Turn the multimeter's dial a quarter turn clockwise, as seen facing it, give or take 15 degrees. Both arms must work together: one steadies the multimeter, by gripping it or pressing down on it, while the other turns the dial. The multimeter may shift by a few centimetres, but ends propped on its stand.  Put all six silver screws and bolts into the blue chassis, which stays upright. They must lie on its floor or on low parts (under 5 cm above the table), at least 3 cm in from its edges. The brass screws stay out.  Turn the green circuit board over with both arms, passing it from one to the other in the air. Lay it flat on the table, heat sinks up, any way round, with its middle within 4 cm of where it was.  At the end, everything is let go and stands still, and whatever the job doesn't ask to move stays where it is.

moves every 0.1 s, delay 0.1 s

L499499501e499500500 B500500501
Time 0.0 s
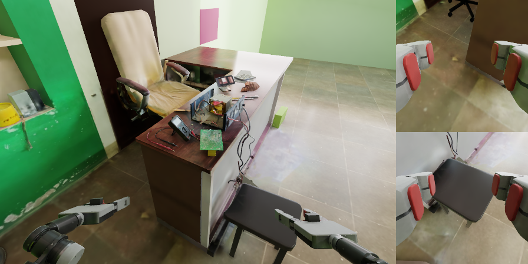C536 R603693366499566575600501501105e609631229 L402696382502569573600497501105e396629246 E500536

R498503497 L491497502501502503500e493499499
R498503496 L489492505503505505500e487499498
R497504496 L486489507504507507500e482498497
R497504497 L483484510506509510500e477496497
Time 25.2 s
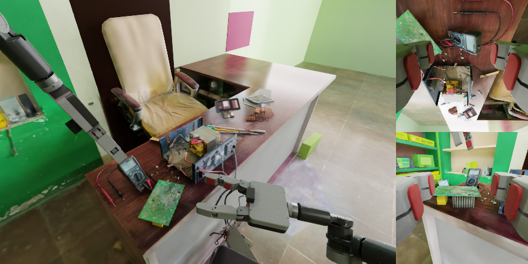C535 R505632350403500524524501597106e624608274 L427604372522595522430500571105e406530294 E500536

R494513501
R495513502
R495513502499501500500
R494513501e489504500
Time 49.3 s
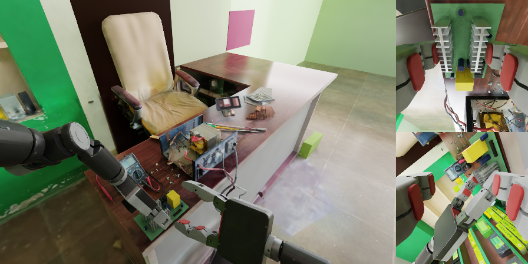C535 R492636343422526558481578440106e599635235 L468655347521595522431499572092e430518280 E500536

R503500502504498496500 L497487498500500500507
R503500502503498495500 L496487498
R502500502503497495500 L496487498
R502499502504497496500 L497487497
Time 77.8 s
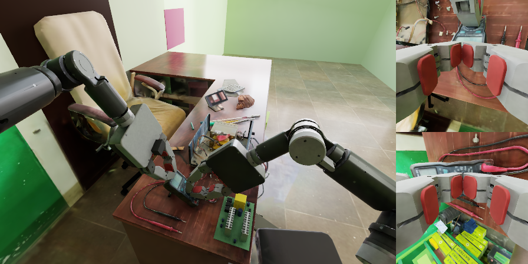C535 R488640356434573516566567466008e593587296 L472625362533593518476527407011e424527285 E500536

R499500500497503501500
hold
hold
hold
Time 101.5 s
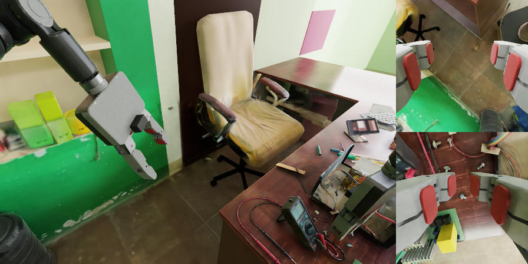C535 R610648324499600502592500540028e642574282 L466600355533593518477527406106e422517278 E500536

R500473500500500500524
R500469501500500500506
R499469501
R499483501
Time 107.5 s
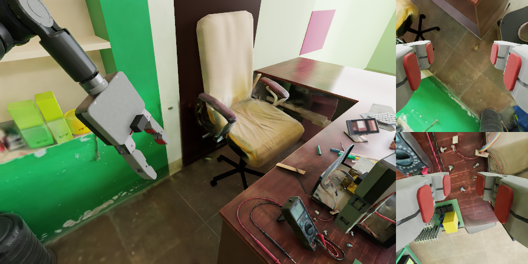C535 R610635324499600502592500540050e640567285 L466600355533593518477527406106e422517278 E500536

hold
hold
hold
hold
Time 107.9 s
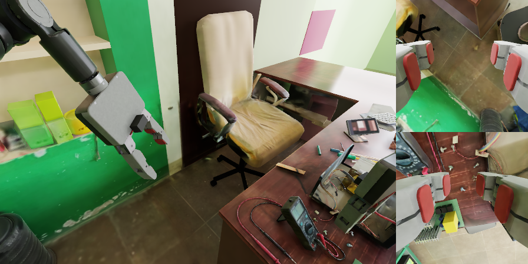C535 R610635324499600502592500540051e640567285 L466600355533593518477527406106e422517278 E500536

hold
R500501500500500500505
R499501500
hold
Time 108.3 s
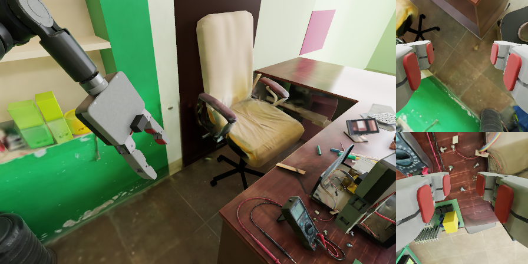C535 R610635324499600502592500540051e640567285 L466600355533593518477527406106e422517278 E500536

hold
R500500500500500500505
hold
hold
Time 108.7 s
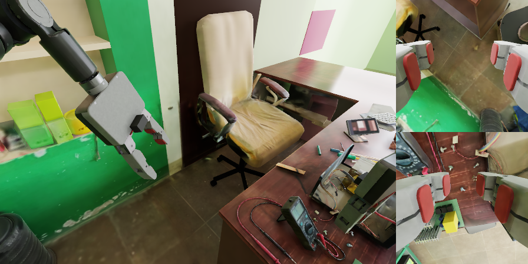C535 R610635324499600502592500540052e640567285 L466600355533593518477527406106e422517278 E500536

hold
hold
hold
hold
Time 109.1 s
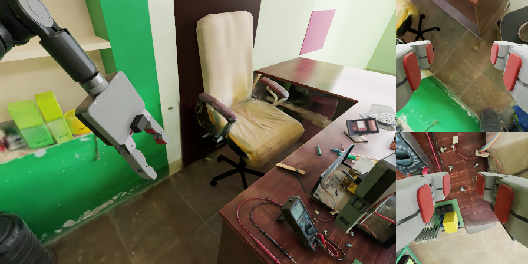C535 R610635324499600502592500540053e640567285 L466600355533593518477527406106e422517278 E500536

hold
hold
hold
hold
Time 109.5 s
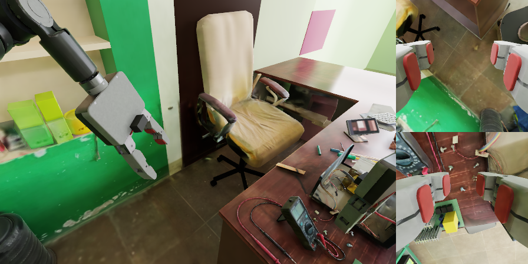C535 R610635324499600502592500540053e640567285 L466600355533593518477527406106e422517278 E500536

hold
hold
R500500500500500500505
hold
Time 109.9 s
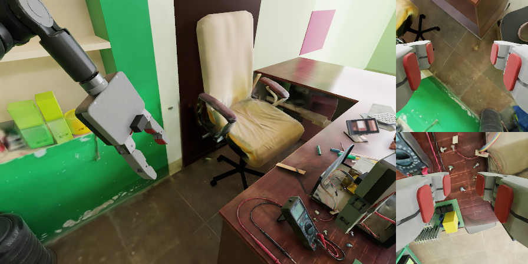C535 R610635324499600502592500540053e640567285 L466600355533593518477527406106e422517278 E500536

hold
hold
hold
hold
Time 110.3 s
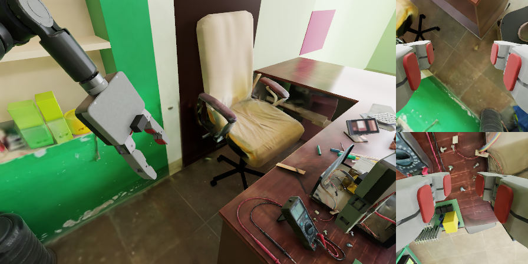C535 R610635324499600502592500540052e640567285 L466600355533593518477527406106e422517278 E500536

hold
hold
R501501497500491500493
R502502495500483500494
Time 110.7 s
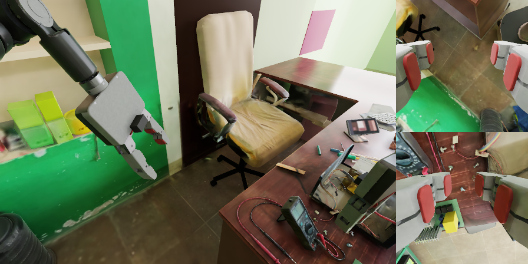C535 R610635324499600502590500543041e641567285 L466600355533593518477527406106e422517278 E500536

R502503495500482500508
R502503495500482500500
R501502493501483498500
R500501496501491498500
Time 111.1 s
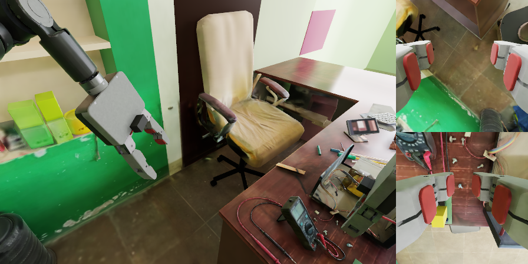C535 R610636322500600502575499566037e642568284 L466600355533593518477527406106e422517278 E500536

R500500500500498500505e495510504 Le498515505
Re495510504 Le498515505
R499503501 L500502501
R500501500
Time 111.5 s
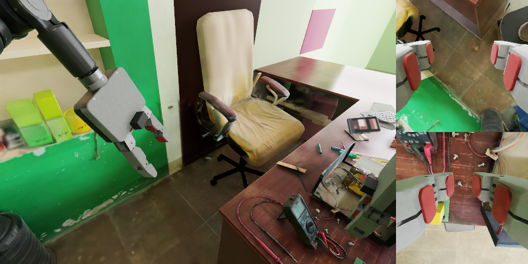C535 R614632322501600502572497569037e644566286 L470597356533592518476527407106e424516280 E500536

R501500500500500500505 L500498499
L500498499
L501498500
hold
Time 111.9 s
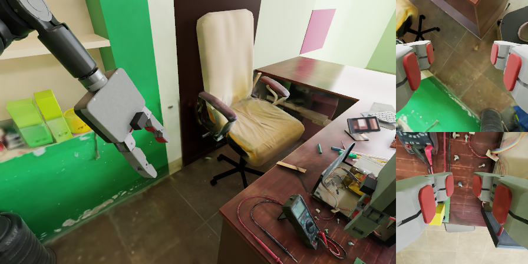C535 R613632322501600502572498569038e643566286 L469597356533592518476527407106e424516280 E500536

R500500500500500500505
R500501500500500500505
hold
hold
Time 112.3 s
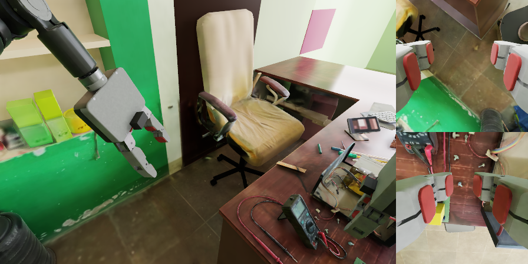C535 R613632322501600502572498569039e643566286 L469597356533593518476527407106e424516280 E500536

hold
R500500500500500500505
hold
hold
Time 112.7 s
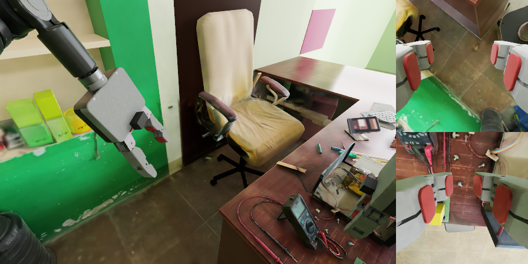C535 R613632322501600502572498569041e643566286 L469597356533593518476527407106e424516280 E500536

hold
R500501500500500500505
hold
hold
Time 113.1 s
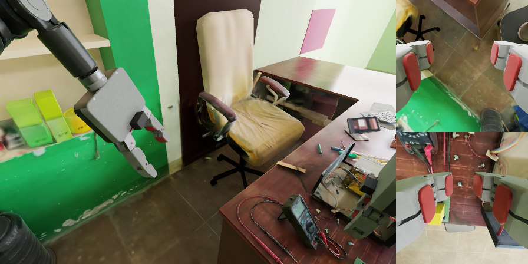C535 R613632322501600502572498569042e643566286 L469597356533593518476527407106e424516280 E500536

hold
hold
R500500500500500500505
hold
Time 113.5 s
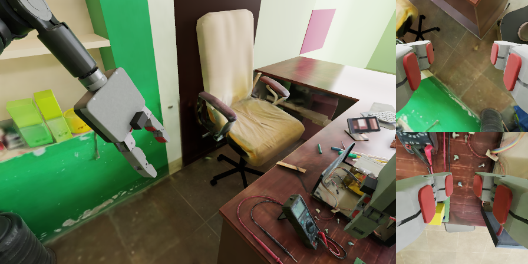C535 R613632322501600502572498569043e643566286 L469597356533593518476527407106e424516280 E500536

hold
hold
R500501500500500500505
hold
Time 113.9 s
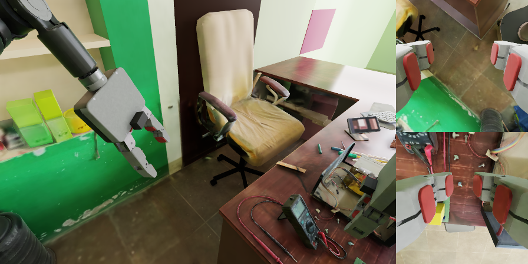C535 R613632322501600502572498569042e643566286 L469597356533593518476527407106e424516280 E500536

hold
hold
R500500500500500500505
R500500500500500500505
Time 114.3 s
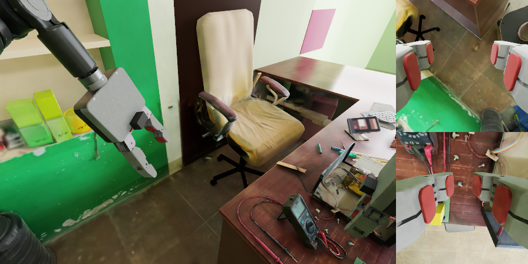C535 R613632322501600502572498569041e643566286 L469597356533593518476527407106e424516280 E500536

hold
hold
hold
R500501500500500500505
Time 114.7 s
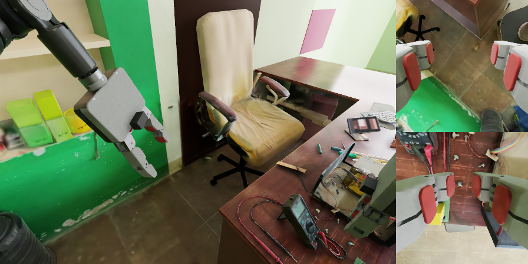C535 R613632322501600502572498569040e643566286 L469597356533593518476527407106e424516280 E500536

hold
hold
hold
R500500500500500500505
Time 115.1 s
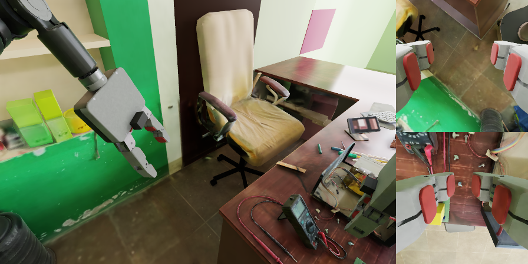C535 R613632322501600502572498569039e643566286 L469597356533593518476527407106e424516280 E500536

hold
hold
hold
R500501500500500500505
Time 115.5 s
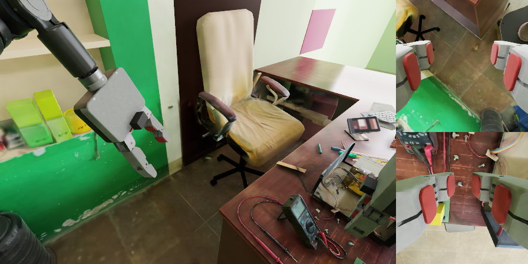C535 R613632322501600502572498569038e643566286 L469597356533593518476527407106e424516280 E500536

hold
hold
hold
hold
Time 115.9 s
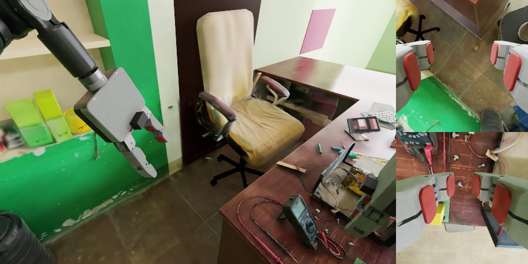C535 R613632322501600502572498569037e643566286 L469597356533593518476527407106e424516280 E500536

R500500500500500500505
hold
hold
hold
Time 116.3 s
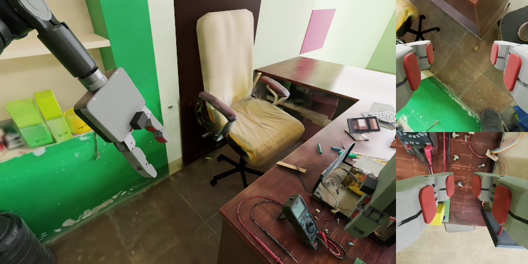C535 R613632322501600502572498569037e643566286 L469597356533593518476527407106e424516280 E500536

R500501500500500500506
R500501500
hold
hold
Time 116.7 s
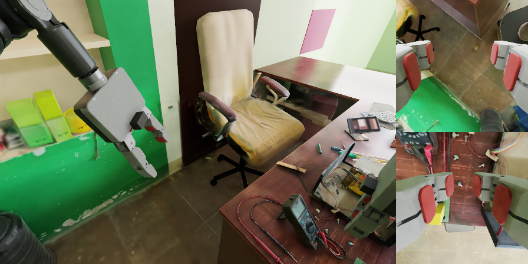C535 R613632322501600502572498569038e643566286 L469597356533593518476527407106e424516280 E500536

R500500500500500500505
R500500500500500500505
hold
hold
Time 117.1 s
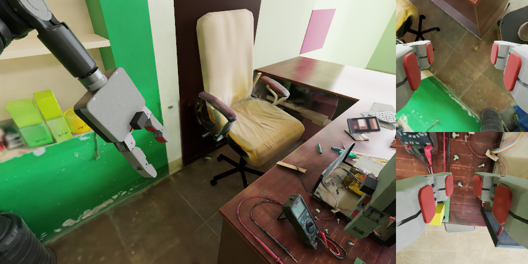C535 R613632322501600502572498569040e643566286 L469597356533593518476527407106e424516280 E500536

hold
R500501500500500500505
hold
hold
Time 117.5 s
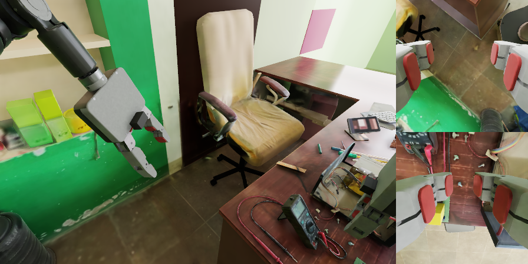C535 R613632322501600502572498569041e643566286 L469597356533593518476527407106e424516280 E500536

hold
R500500500500500500505
hold
hold
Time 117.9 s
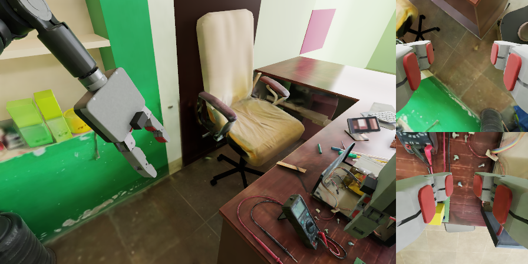C535 R613632322501600502572498569041e643566286 L469597356533593518476527407106e424516280 E500536

hold
hold
R500501500500500500505
hold
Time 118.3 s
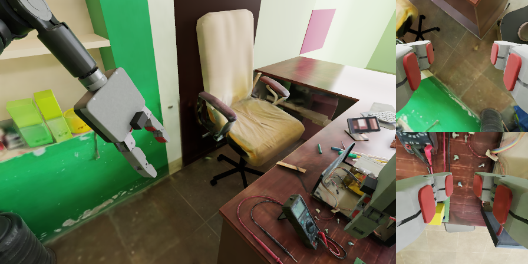C535 R613632322501600502572498569042e643566286 L469597356533593518476527407106e424516280 E500536

hold
hold
R500500500500500500505
hold
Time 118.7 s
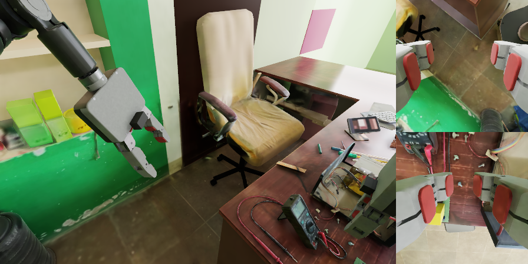C535 R613632322501600502572498569042e643566286 L469597356533593518476527407106e424516280 E500536

hold
hold
R500501500500500500506
R500501499500500500505
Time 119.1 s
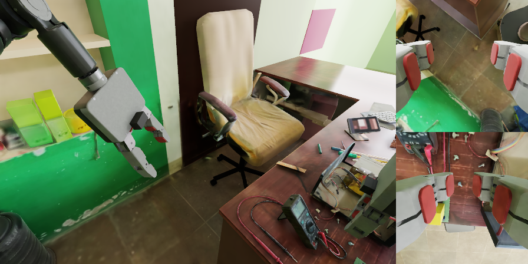C535 R613632322501600502572498569041e643566286 L469597356533593518476527407106e424516280 E500536

hold
hold
R500500500500500500505
R500500500500500500505
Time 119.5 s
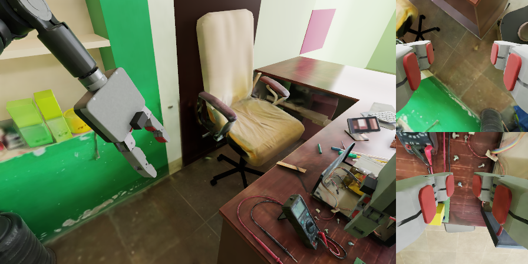C535 R613632322501600503572497569041e643566286 L469597356533593518476527407106e424516280 E500536

hold
hold
hold
R500501500500500500505
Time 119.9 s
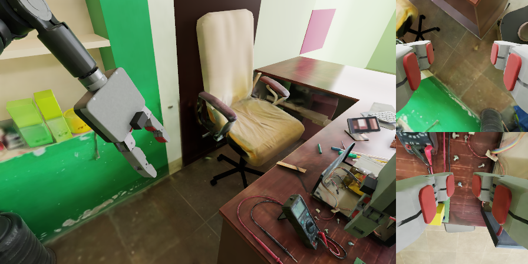C535 R613632322501600503572497569040e643566286 L469597356533593518476527407106e424516280 E500536

R500501500500515501500
R500500500500530501500
R500500500500541501500
R500501500501549501505
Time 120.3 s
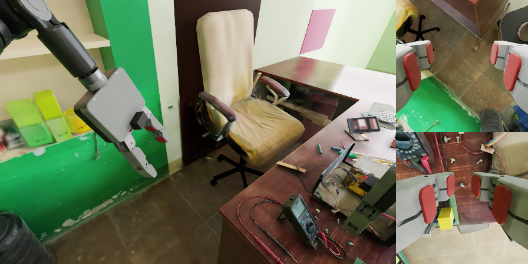C535 R613632322501600502590498543039e644566286 L469597356533593518476527407106e424516280 E500536

R500501500501550500500
R500500500500550501500
R500501500500550501500
R500501500501551501505
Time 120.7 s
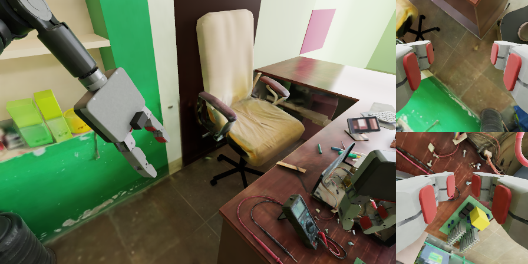C535 R613632322501600503594500465037e644566285 L469597356533593518476527407106e424516280 E500536

R500500500501551501505
R500500500500550501500
R500501500500544501500e496505502
R500501500501538501500e496506502
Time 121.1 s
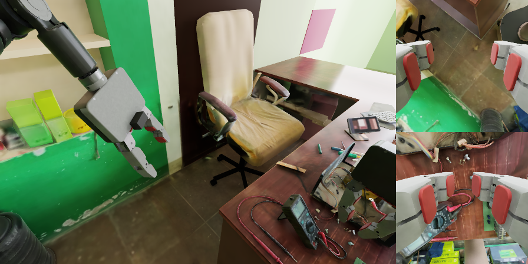C535 R613632322501600502542502409037e644566286 L469597356533593518476527407106e424516280 E500536

R500503497500526501505
R502505494499515500500
R504506493499513500500
R503505492499512501500
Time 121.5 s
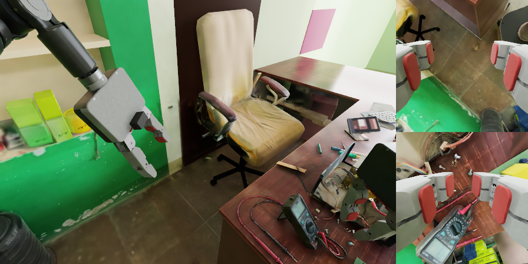C535 R613633320501600502506502400037e643568285 L469597356533593518476527407106e424516280 E500536

R503505492499513501505
R503506493499513500500
R502508496500507500490
R501508499500501500492
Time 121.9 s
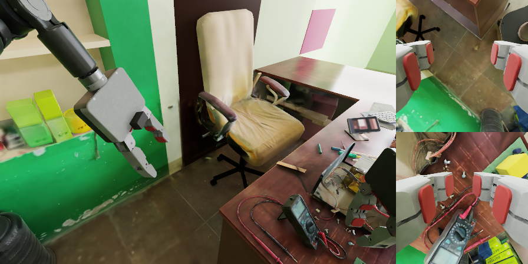C535 R615635317500600500487500401033e645570283 L469597356533593518476527407106e424516280 E500536

R501508499500500500505
R500508500
R500507499
R500506499
